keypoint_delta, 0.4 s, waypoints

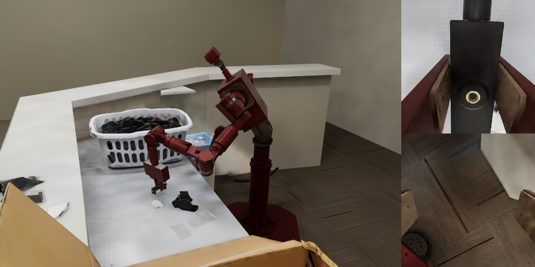R 51 1199 2590, -30 95 6, 16 -1 99, 74. L -211 887 1619, 12 99 12, 74 0 -67, 25. Base. Camera 933, 0 34 94, 100 0 0

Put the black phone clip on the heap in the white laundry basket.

R500500500 L497361560472499541501498492 B500500500
